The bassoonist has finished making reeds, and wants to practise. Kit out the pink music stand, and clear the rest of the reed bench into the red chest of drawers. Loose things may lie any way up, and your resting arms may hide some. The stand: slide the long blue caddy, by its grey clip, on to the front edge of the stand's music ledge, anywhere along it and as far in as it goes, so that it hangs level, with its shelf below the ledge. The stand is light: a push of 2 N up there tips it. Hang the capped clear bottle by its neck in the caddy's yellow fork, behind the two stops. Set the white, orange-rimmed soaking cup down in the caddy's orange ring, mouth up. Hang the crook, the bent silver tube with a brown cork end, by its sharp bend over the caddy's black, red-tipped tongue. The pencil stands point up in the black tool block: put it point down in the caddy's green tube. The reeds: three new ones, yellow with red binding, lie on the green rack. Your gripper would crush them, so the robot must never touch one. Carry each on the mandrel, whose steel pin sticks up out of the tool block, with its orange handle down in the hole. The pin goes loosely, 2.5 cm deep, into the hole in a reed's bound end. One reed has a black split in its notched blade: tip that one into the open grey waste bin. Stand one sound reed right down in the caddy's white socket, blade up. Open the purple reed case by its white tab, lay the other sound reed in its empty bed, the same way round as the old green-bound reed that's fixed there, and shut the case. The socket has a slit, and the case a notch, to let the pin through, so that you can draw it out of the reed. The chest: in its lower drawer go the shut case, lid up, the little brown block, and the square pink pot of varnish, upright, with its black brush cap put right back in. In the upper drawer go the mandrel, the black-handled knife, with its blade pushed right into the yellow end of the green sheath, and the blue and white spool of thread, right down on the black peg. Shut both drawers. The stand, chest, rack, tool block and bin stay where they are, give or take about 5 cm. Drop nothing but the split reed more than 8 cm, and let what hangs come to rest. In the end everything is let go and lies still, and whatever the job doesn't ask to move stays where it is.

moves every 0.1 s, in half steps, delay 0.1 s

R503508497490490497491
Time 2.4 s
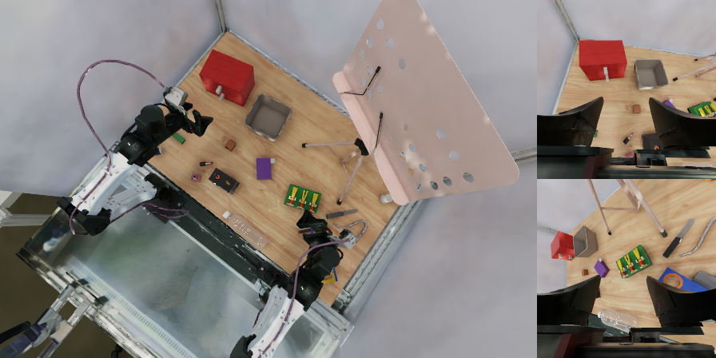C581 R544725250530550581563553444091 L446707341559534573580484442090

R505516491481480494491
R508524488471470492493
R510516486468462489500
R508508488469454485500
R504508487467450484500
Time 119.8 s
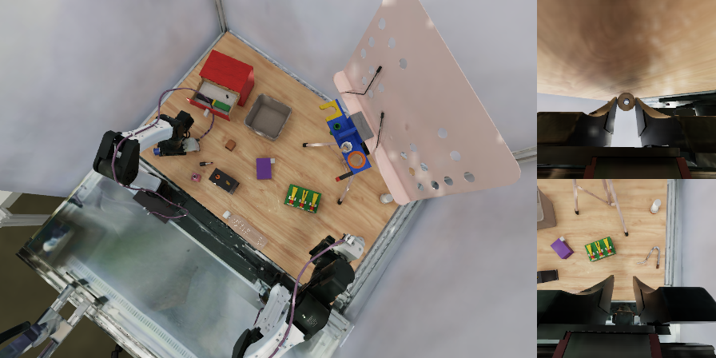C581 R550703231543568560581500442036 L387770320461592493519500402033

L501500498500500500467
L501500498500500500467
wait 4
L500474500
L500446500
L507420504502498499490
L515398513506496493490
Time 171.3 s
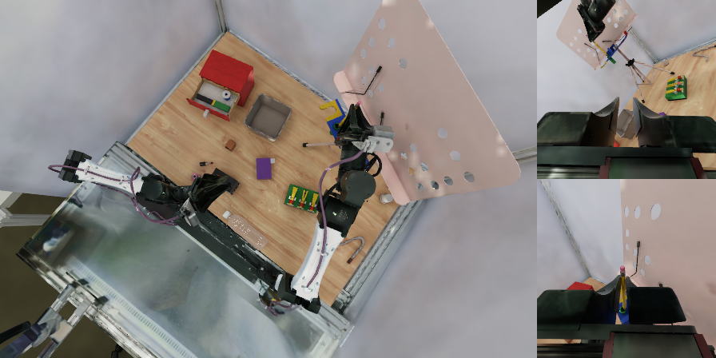C581 R553641317511478597599503489008 L471698274597475502520572433025

R491502502 L501522496500502506500
R491502502 L503524497502500507500
R491502502 L503524497502500507500
R491502504 L503524497502500509500
R491502504 L503522497500502506500
R491502502 L501522496500502506500
R491502502 L503524497502502507500
R491502502 L504524495502500507500
R491502502 L503526497502500509500
R491502502 L503524497500500506500
R491502502 L501522496500502506500
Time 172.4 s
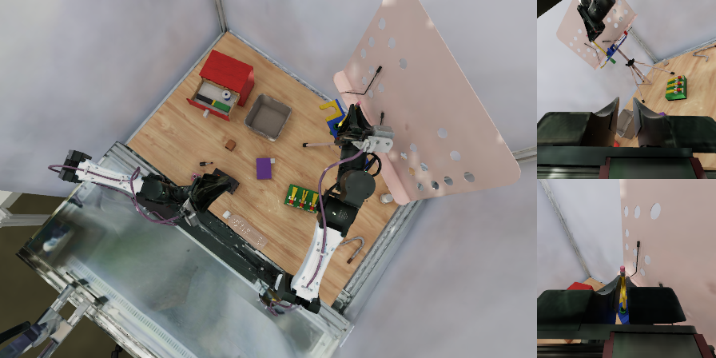C581 R553641317512478597599503489008 L471698274597475502520572433025

R493502502 L503524497500502506500
R496502501 L503522497500502506500
L503524497502500507500
L504524495502502507500
L501522496500500506500
L503522497500500506500
L501522496500500506500
L503522497500502506500
L501522496500502506500
R500506500 L503522497500502506500
R500512500 L503524497502502507500
R500514500 L503524497502500507500
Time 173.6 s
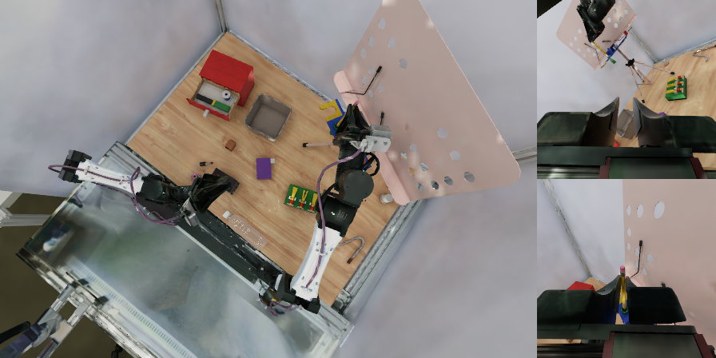C581 R552642317511478597599503489008 L471698274597475502520572433025

R499510502 L502524494500502506500
R500506500 L502524494500502506500
R500508500 L503522497500500506500
R498508499 L503524497502500507500
R498506499 L503522497500500506500
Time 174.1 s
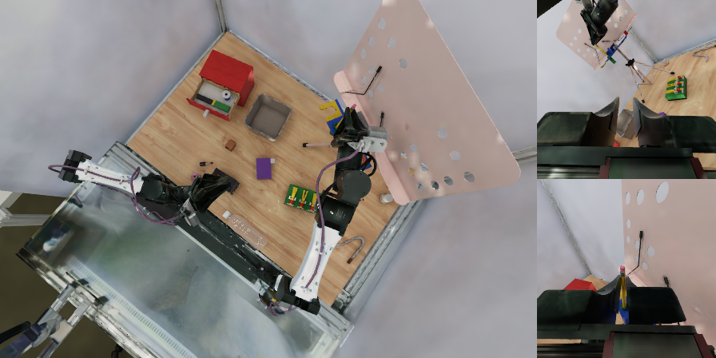C581 R552646317511480597599504489008 L471698274597475502520572433025

R498502499 L501522496500502506500
R499500498 L501522496500502506500
R499500498506498500493 L501522496500502506500
R499500498 L503524497502500507500
R498502499 L503524497502500509500
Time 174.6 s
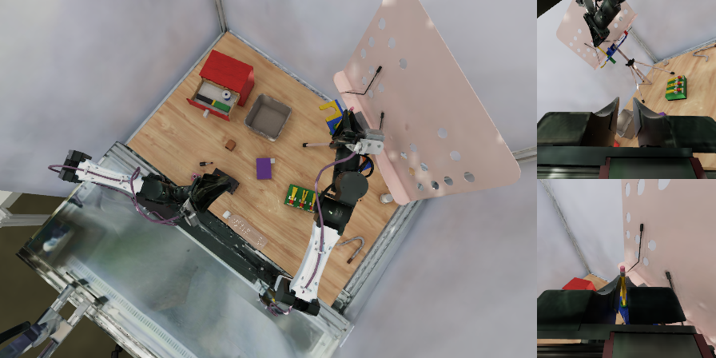C581 R552649317511480597599504489008 L471698274597475502520572433025

R498506499 L503522497502500507500
R496504499 L503518497
R496504499 L503518497
R496502499 L501516496
R498506499 L501516496
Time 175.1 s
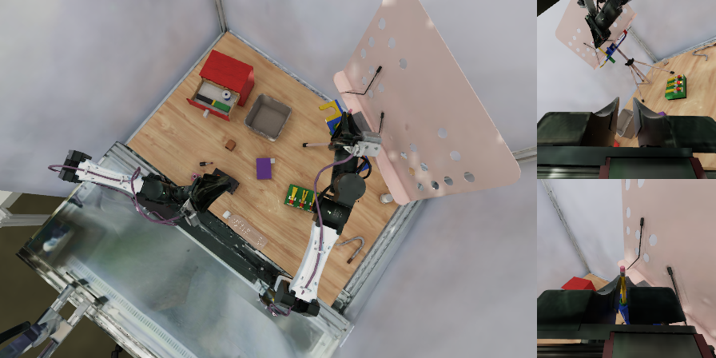C581 R552652317511480597599503489008 L471698274597476502520572434025

R498504501 L501516496
R497504503 L501516496
R499506504 L501516496
R499506504 L501516496
R499506504 L502512499
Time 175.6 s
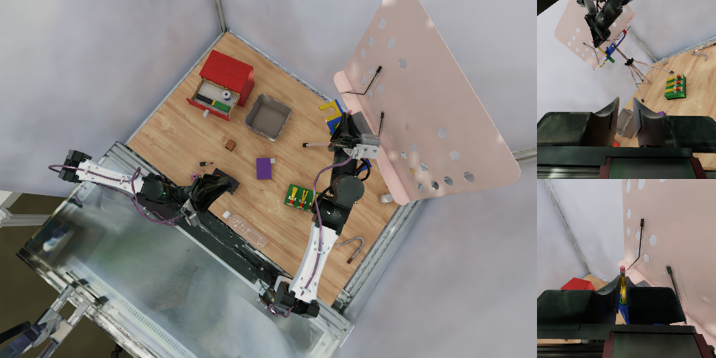C581 R551652316511478597599503489008 L471699274597476502519572434025

R498506506 L502508501
R498506506 L502506501
R499506504 L502506501
R499504504 L502506501
R499506504 L502506501
R499506504 L502504501
R499506504 L502504501
R499506504 L502504501
R499506504
R499504504
R499506504
R499504504
R499506504
R499504504
R499504504
R499504504
R499504504
R499504504
R499504504
R499504504
R499504504
R499504504
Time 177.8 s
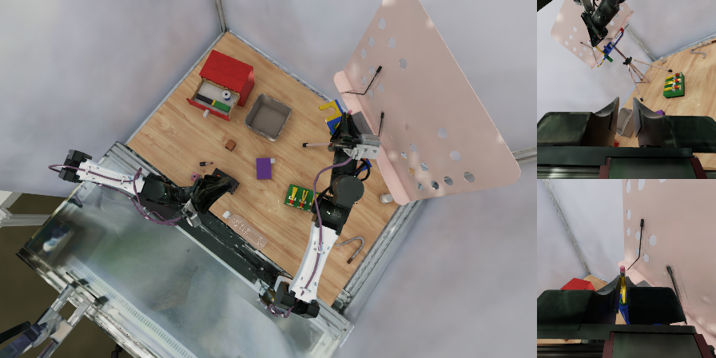C581 R551652316511477597599503490008 L472701274597478502518573434025

R499504504
R499504504
R501504504
R501504502498500499529
R501504502498500499529
R501504502498500499526
R501504502
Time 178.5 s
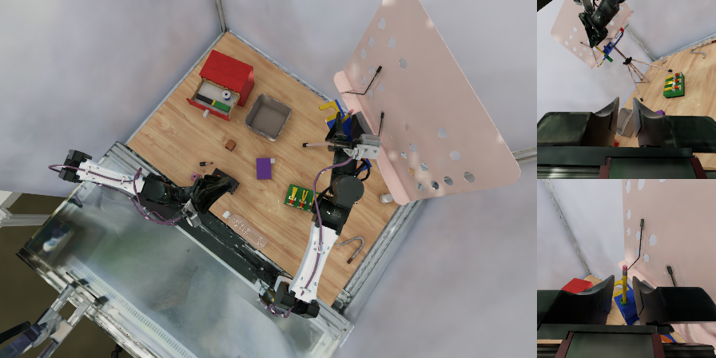C581 R551652317511477597599504490035 L472701274597478502518573434025

R501504502
R501504502
R501502502
R500506487
R496510470
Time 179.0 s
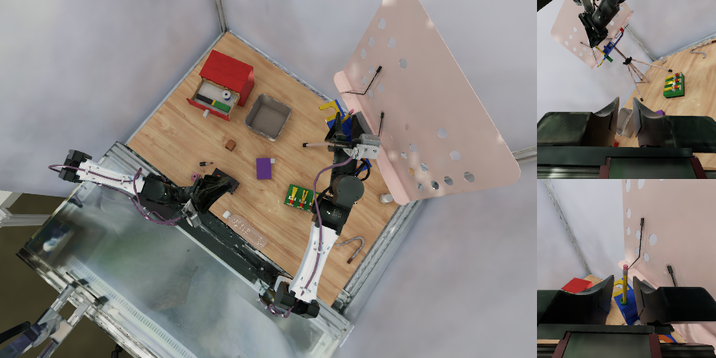C581 R551652317511478597599504490036 L472701274597478502518573434025

R495514444500502500522
R493506417502502499522
R506454402512504493516
R519414399516506488500
R534406404520514483500
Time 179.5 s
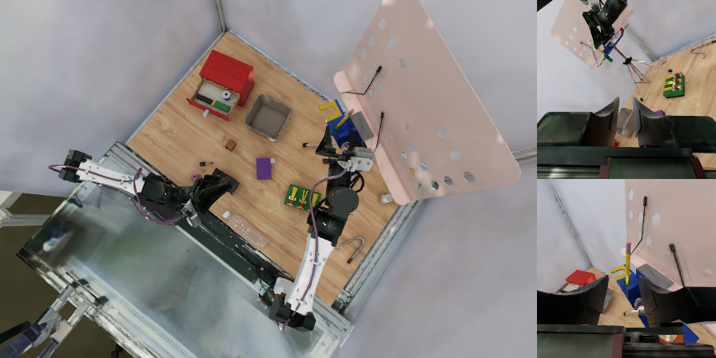C581 R549657308510482598599504491058 L472701274597478502518573434025

R533424408518518482500
R524440417513516483500
R526458412512522481500
R533472408513528479500
R529488429509524482500
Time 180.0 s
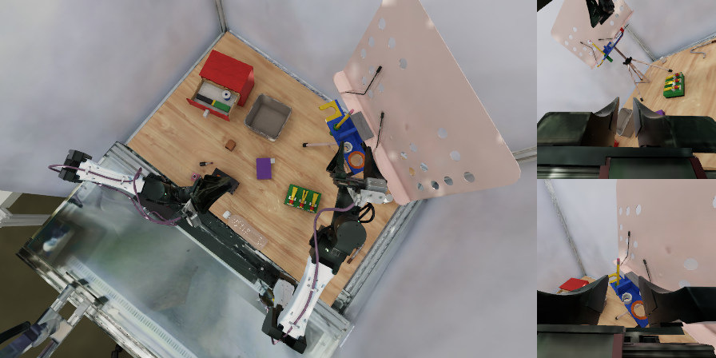C581 R554645291517471594598497482058 L472701274597478502518573434025

R540498428509530482500
R547504426511536482500
R557518421509540484500
R561524420508542486500
R562526424510544488500
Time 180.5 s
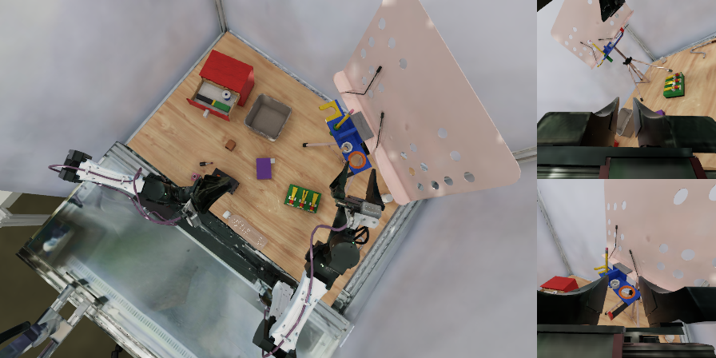C581 R559650281526469591595492470058 L472701274597478502518573434025

R563538429509544490500
R549524448507534492500
R553528453506534493500
R555532454504534495500
R558552450502536499500
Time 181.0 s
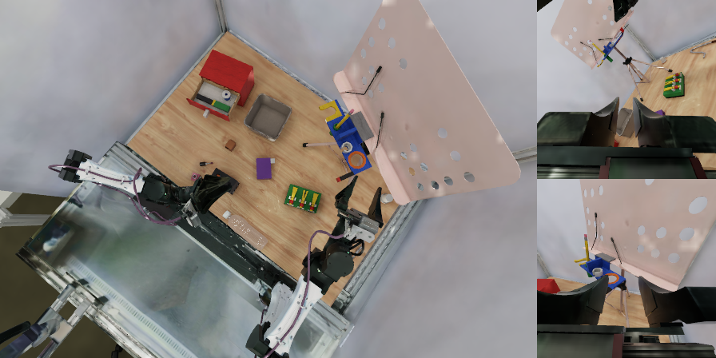C581 R567660272542469585588490453058 L472701274597478502518573434025

R548536458502530499500
R549534460502530499500
R549536462502530499500
R557554461500534500500
R547542466501528498500
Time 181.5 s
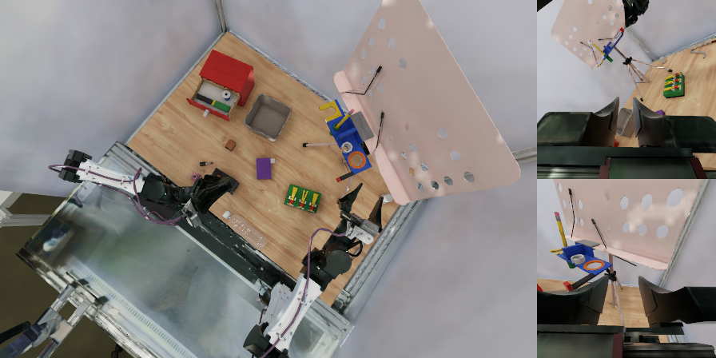C581 R573671268552473581582492444058 L472701274597478502518573434025

R547542468500528500500
R551544469500528500500
R558564471499530504500
R551554475497526503500
R552558478496524505500
